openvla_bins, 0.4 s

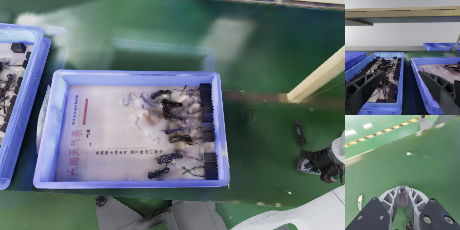R 484 192 834, -12 49 86, -91 -41 11, 15. L -544 171 556, 0 -82 57, 100 4 6, 79. Camera 868, 5 -35 -93

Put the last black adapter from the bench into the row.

128 125 122 128 128 128 24 128 128 128 128 128 128 255
